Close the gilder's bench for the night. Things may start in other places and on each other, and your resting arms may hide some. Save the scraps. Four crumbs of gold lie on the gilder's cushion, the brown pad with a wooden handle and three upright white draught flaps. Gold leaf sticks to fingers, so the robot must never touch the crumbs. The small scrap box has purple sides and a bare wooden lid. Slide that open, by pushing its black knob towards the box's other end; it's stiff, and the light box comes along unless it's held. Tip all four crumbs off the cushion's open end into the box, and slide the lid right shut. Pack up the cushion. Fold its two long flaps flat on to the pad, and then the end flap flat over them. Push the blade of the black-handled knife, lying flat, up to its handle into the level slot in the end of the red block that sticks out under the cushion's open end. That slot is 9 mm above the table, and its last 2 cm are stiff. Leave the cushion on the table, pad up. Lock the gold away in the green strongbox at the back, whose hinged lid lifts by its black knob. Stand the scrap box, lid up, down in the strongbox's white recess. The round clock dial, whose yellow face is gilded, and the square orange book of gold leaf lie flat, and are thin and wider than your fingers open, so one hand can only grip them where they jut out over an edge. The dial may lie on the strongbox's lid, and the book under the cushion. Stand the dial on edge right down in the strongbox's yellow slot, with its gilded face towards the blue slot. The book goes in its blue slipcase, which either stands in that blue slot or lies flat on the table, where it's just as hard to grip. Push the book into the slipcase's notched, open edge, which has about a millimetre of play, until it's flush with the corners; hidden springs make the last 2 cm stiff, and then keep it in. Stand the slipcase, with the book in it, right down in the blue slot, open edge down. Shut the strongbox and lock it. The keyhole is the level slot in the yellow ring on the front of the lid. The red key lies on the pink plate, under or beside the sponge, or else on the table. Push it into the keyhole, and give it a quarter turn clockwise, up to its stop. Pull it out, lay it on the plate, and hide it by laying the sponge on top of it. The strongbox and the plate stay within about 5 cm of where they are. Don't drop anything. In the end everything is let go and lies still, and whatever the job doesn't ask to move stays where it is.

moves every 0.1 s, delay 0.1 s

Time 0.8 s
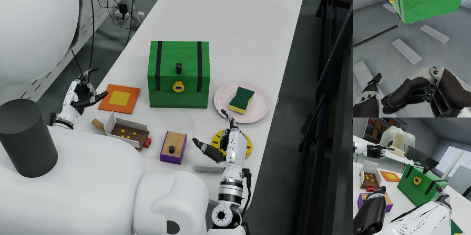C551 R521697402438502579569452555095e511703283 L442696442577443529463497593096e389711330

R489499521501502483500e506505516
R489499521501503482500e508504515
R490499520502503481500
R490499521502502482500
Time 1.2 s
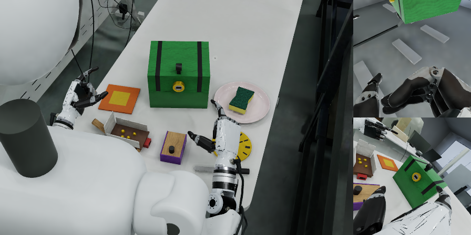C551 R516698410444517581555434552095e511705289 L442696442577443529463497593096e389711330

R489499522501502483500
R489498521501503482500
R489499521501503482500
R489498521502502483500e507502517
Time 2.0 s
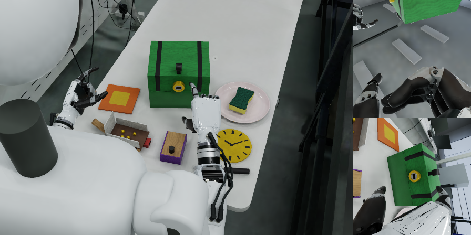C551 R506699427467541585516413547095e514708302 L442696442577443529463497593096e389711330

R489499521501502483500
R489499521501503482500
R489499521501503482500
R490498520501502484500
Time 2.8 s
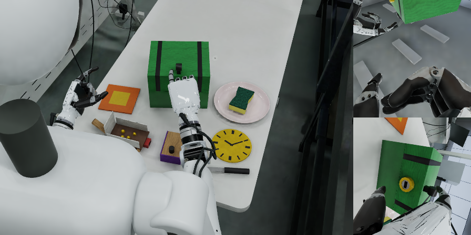C551 R498700441492548587478414546095e516708316 L442696442577443529463497593096e389711330

R496501507500501494500
R496500507501501494500
R497500506500500495500
R497500506500500495500
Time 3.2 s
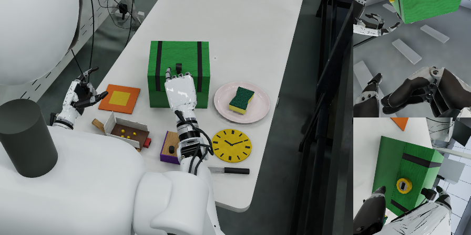C551 R497700443498548587472416546095e516708318 L442696442577443529463497593096e389711330

R497500506500501494500
R497500506500501496500
R498499504
Re504499502
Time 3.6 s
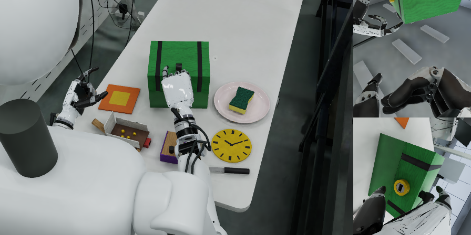C551 R496700445501549587467418546095e516708320 L442696442577443529463497593096e389711330

hold
hold
hold
hold
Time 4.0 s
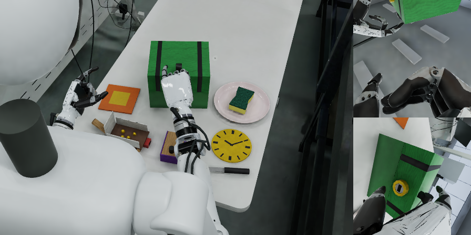C551 R495700446501548588467418546095e517707320 L442696442577443529463497593096e389711330

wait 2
R501510507
R501520515
R499518517
R498510517
R498500514
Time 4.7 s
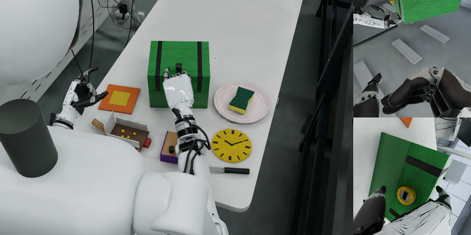C551 R496707450501549587467418547095e516707324 L442696442577443529463497593096e389711330

R498495510
R498490505
R498486503499500499500e508497504
R499476504498500499500e511496506
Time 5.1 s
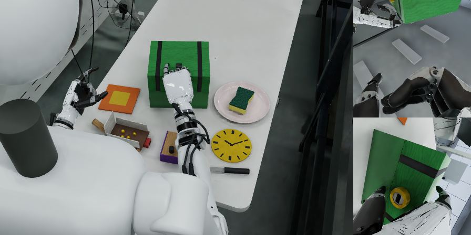C551 R496706454502549587467418547095e515706329 L442696442577443529463497593096e389711330

R502468506
R501462509499500500500
R501459513499500500500
R501458516500500500500
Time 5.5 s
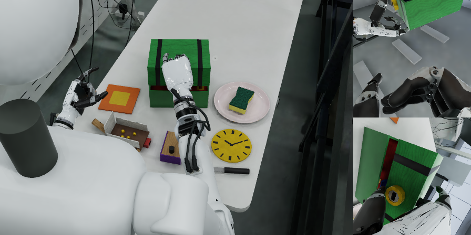C551 R496695457502554584467421552095e519704333 L442696442577443529463497593096e389711330

R501461518499500500500
R500462521499500500500
R499463524500500500500
R499467526499500500500
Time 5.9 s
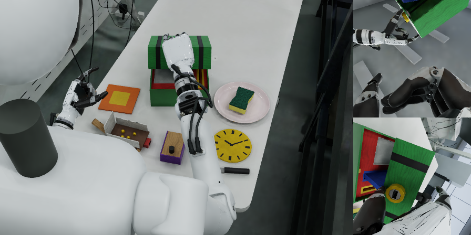C551 R496682464502558582467423555095e520700343 L442696442577443529463497593096e389711330

R499470528498499500500
R500472530498499500500e503476534
R500475531498500500500
R500479532498500500500
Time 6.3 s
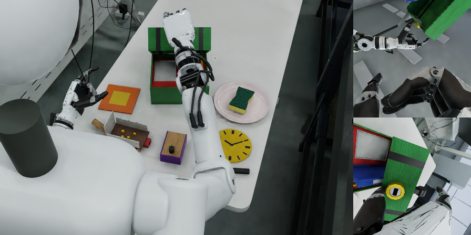C551 R496673474501560580467425557095e520693354 L442696442577443529463497593096e389711330

R500483533497500500500
R499490530497500500500
R500495526497500499500
R500499524496500499500e500475520
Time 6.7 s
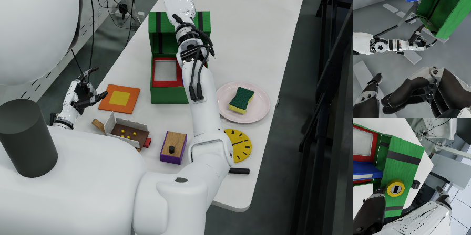C551 R497665486501562579467426559095e519683366 L442696442577443529463497593096e389711330

R500502524496501500500e499474519
R501504523496500499500
R501506523495500499500
R500508518495500499500
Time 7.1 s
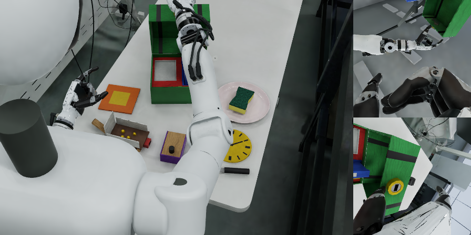C551 R497662496501563577467427560095e518672374 L442696442577443529463497593096e389711330

R500509513496501499500
R503505494
R505502479
R506501480
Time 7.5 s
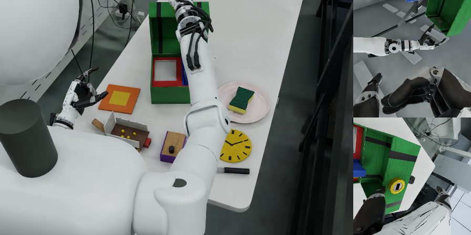C551 R497662499502567574467430564095e516668377 L442696442577443529463497593096e389711330

R506499484e516511489
R504497484e515508490
R507496486
R505498489
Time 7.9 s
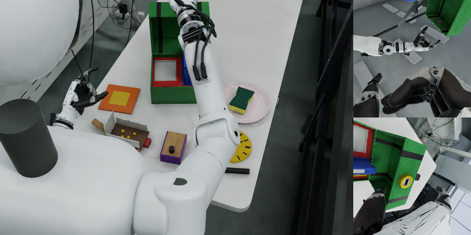C551 R498660492502567574467430564095e522673372 L442696442577443529463497593096e389711330

R503498491
R503498493
R502499494
R502499493
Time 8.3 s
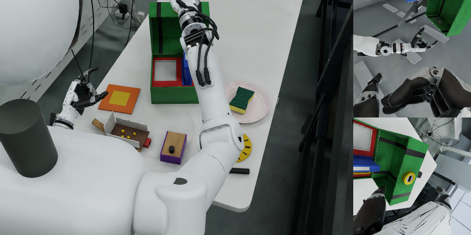C551 R499659489502567574467431564095e524675370 L442696442577443529463497593096e389711330

R501498493
R502499494
R501500497
hold
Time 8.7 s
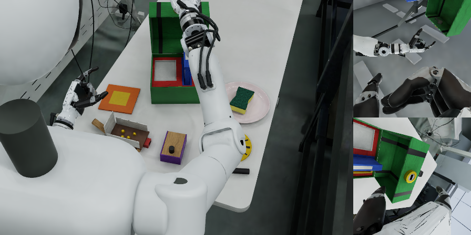C551 R500658487502567574467430564095e525676369 L442696442577443529463497593096e389711330

hold
hold
R502502499e501503498
R507507496503500498500e502508493
R513515492505501496500e504516485
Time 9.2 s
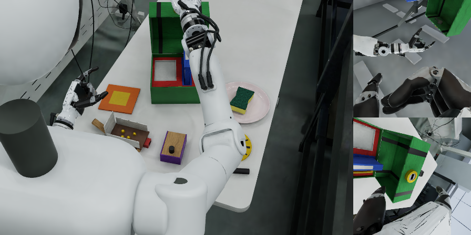C551 R501659486502566575467430563095e525677368 L442696442577443529463497593096e389711330

R519526487506502494500e506523477
R522534481507502492500e507529470
R524541473508502490500e508532461
R523546464508501487500e509534453
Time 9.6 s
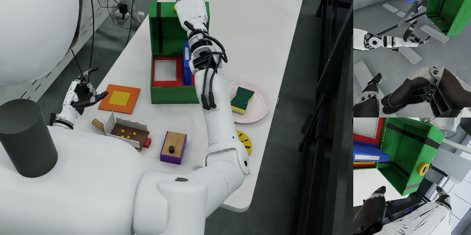C551 R508666480510556582461426555095e527686359 L442696442577443529463497593096e389711330

R520550455507499484500e508533446
R513554447506496482500e507530440
R504557440505493480500e507525435
R497558433503491479500e506519431
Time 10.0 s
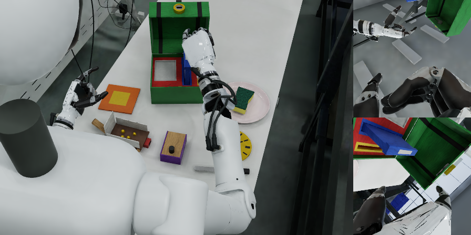C551 R514682462519539590441431542095e531697338 L442696442577443529463497593096e389711330

R491558427501489479500e505513429
R484557423498486479500e504506430
R479557420496484479500e503500432
R476554419495482480500e502494436
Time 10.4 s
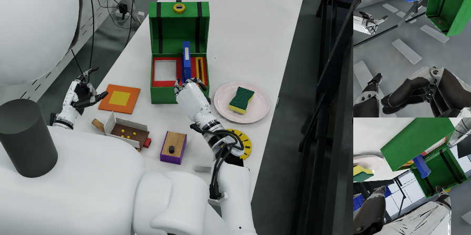C551 R509702434513530595415453526095e533702312 L442696442577443529463497593096e389711330

R475550421493482482500e502489442
R477544425492483485500e501487449
R480537432493484488500e501486457
R484530442493486491500e501486466
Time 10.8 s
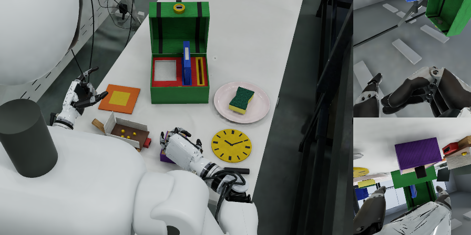C551 R499719403496535594403478504095e533698291 L442696442577443529463497593096e389711330

R489521456494490493500e501489475
R493513473496494496500e500493485
R497506489498498498500e500497493
R500501497
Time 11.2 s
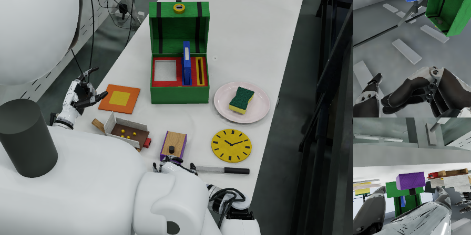C551 R495727389488541590401486493095e534695282 L442696442577443529463497593096e389711330

hold
hold
hold
hold
L508501494503504506460
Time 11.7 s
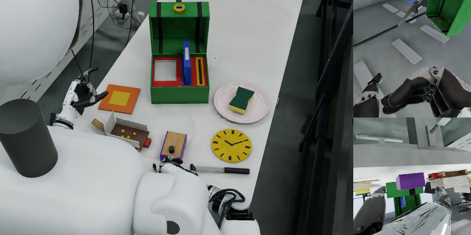C551 R495727388488542590401486493095e534694281 L442696442577443529463497593096e389711330

L515502488506507512460
L518501485507508515467
L519501484507509515483e477497508
L520502484507510515495e477496510
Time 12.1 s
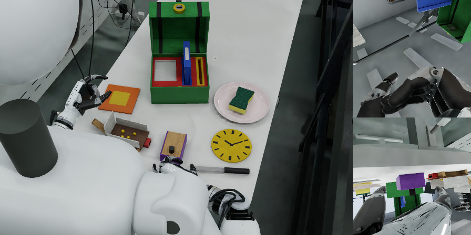C551 R495727388488542590401487493095e534694281 L446696438586453519471486595045e385710331

L520502485507509516500
L520502485507509515500
L519502484507509515500
L519503484507509515500
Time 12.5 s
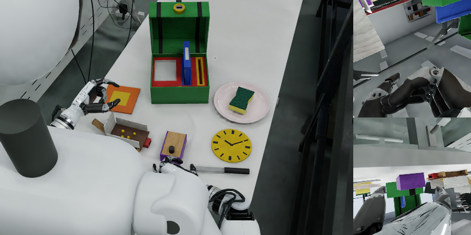C551 R495727388488542590401487493095e534694281 L456698431597475502491471595037e377709335

L520503484508509515500
L520504485508509515500
L519504485507509515500
L519506485507509515500
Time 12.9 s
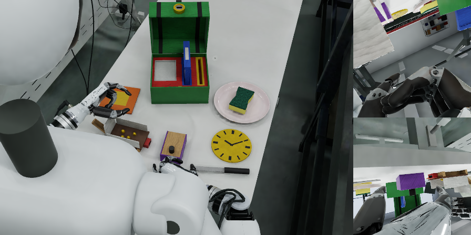C551 R495727388488542590401487493095e534694281 L464700424599498487511461592037e373707340

L520506484507510515500
L520507484507510515500
L519507485508509515500
L519509485508509515500
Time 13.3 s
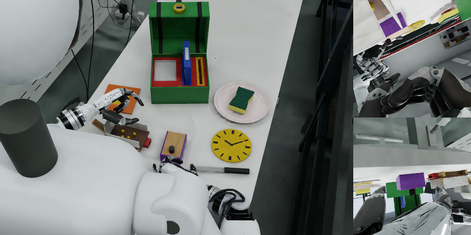C551 R495727388488542590401487493095e534694281 L472704418594522475532458585037e371706346

L520509485507509515500
L520510485507509515500
L520509484508509515500
L519509486507508513500
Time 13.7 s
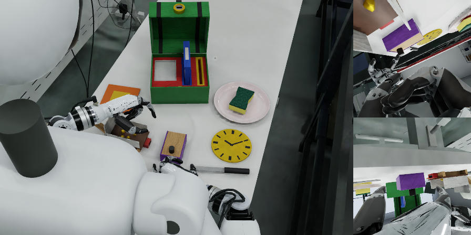C551 R495727388488542590401487493095e534694281 L480709411583545467552459575037e372704354

L517506488505507511500
L513505490504506509500
L508501495503504504500
L507501496502503504500
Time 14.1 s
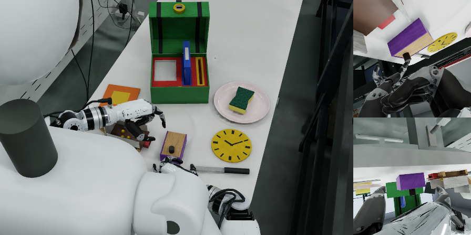C551 R495727388488542590401487493095e534694281 L486712407572559463565463567037e376703360

L507504495503503505500
L507502495503503504500
L506503495502502504500
L506503496502502504500
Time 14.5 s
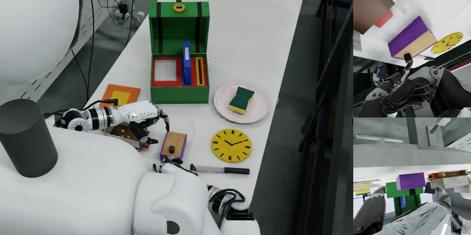C551 R495727388488542590401487493095e534694281 L488713405566565463569465563037e378703363

L506502495502503504500
L506502496502502504500
L504501498
L502500499
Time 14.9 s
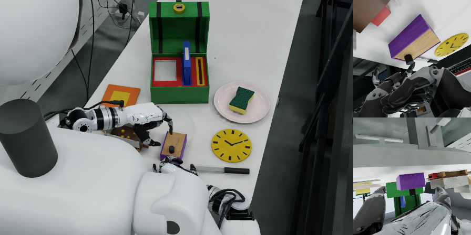C551 R495727388488542590401487493095e534694281 L490714403562569463573467560037e379702365

hold
hold
R500500500500500500486 L503507498
R500500500500500500486 L506514496499501500500
R500501501 L507516494
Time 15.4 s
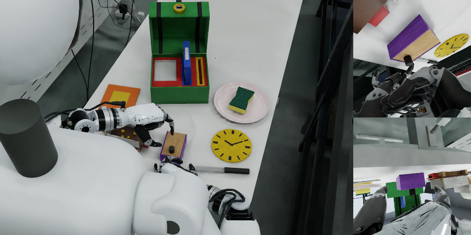C551 R495727388488542590401487493086e534694281 L491716403561570463573468560037e380702364

R500502503e511496504 L507515495
R499505509e511498511 L506515495
R501507514 L505515495
R500503511 L503509497
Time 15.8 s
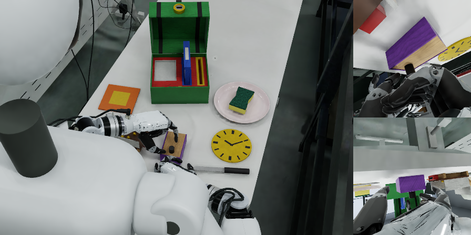C551 R495728390488542590401487493083e536694283 L494722402561570462573468560037e382703363

R499502511 L502506497
R497505511501500501500 L502507497
R497504511 L502508497
R498502507e506499508 L501508497
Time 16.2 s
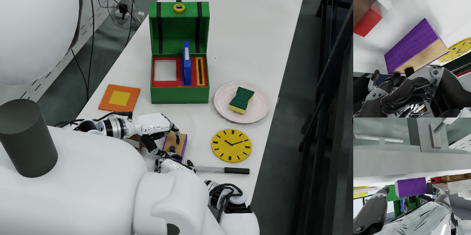C551 R495730394488542590401487493083e536696287 L495723401562569463573467560037e383704362

R498501506e508498507 L499508497
R502502506 L498508497
R500502507 L498508497
R498503506 L498508497
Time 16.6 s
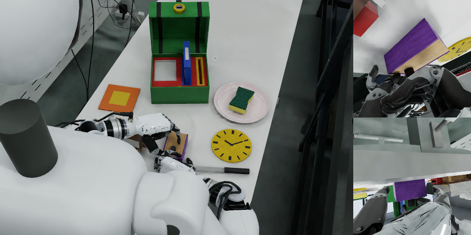C551 R495731396488541590401487493083e538696290 L495723401562569463573466560037e383704362

R497502506 L498508497
R498502505 L498508497
R499501503 L498508497
R498500502 L498508497
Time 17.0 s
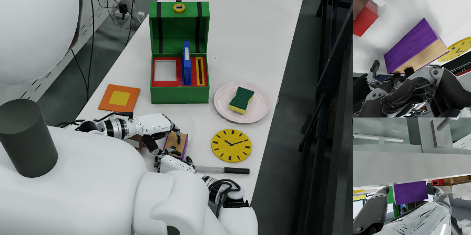C551 R495732398488541590401486494083e537697292 L495723401562569463573466560037e383704362

R498500501 L498508497
L498508497
L498508497
L498508497
L498508497
L498508497
L498508497
R502500499 L499507497498500506492
R504500499500499500500 L500506497497500511492
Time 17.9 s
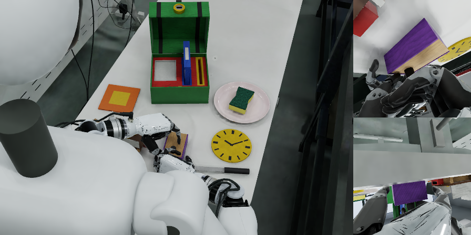C551 R494732399488541590401486493083e537697292 L495724401562569462573467560035e384704363

R504500499 L501503498497500512500
R504501500 L502500498497501511500
R503501501 L502500498498501507500
R503500501
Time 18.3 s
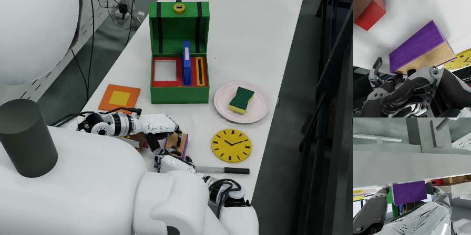C551 R494732398487541590401486492083e538697292 L496724400550576459577482561030e388702367

R503500501
R503501500
R502501500
hold
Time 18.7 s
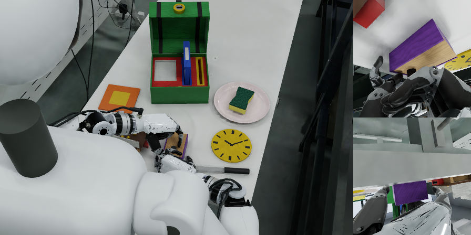C551 R495732398487541590401486492083e538697292 L496724400549577459578483561030e389702368

hold
R501500500500500500460 L500500500500500500472
R501500500500500500460 L500500500500500500472
R499500500500500500460 L499500500500500500490
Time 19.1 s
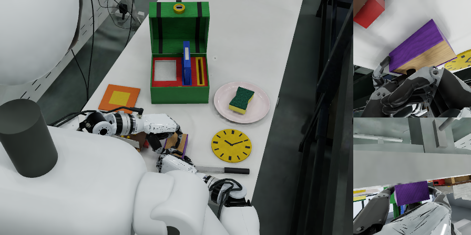C551 R495732398488541590401486493065e538697292 L496724400549577459578483561015e389702368

R499500500500500500460 L499500500500500500490
R499499500500500500460 L500500500500500500490
L502502508
L504503516
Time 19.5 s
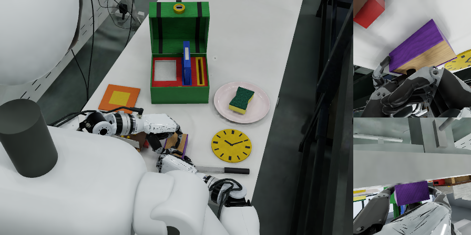C551 R495732398488541590401486493065e538697292 L496724401549577459578483560015e389702368

L504502523
L505502524
L505502523
L504502519
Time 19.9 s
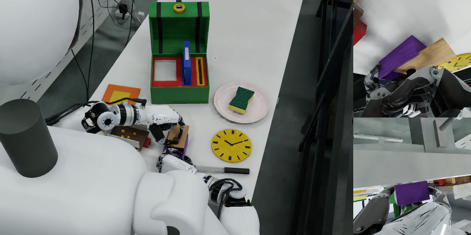C551 R496732399488541590401486493065e538697292 L498724410550577459578482560015e392700372

Re506497502 L503502515
Re506497502 L501502508
L501502507
L501502508
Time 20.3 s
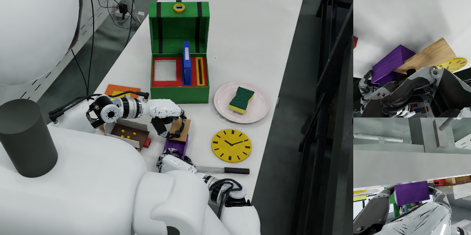C551 R496732398488541590401486493065e539696292 L499725415549577459578482560015e394698375

L501502508
L501502507
L501502507
L501502506
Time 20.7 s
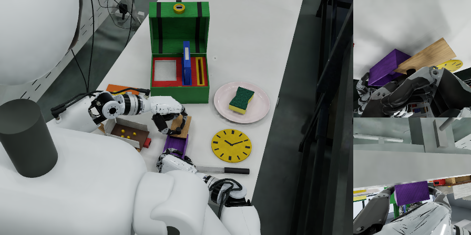C551 R496732398488542590401486493065e539696292 L500724418550577459578482560015e396697377

L501502506
L500502504
L500502502
L499502501
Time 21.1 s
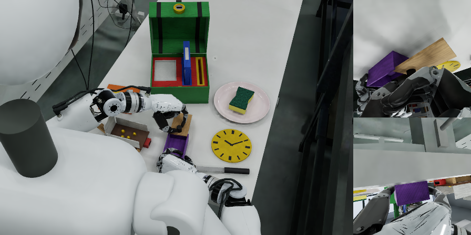C551 R496732399488541590401487493065e539696293 L500724420549577459578482560015e396696378

L499502501e497498503
L499502502e497498503
R498500499 L499502502
R498500499 L499502501
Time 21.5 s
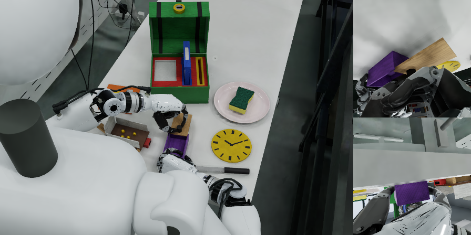C551 R496732399488541590401487493065e539696293 L500724420549576459578482560015e396695379

R498500499 L499502501
R498500499 L499502501
R498500499 L499502501500499500535
R498500499 L499502501500499500535
L499502501500500500520
R502500501 L499503500500500501505
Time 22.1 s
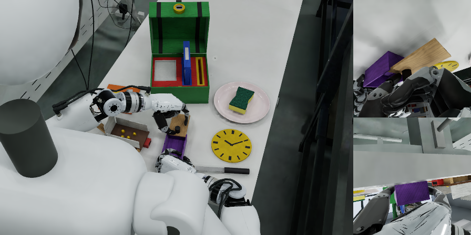C551 R495732398487541590401486492065e539696293 L500724420550576459577482561036e396695379

R502500501 L499503500
R502500501 L499503500
R502500501 L499503500
L492485496501499500500
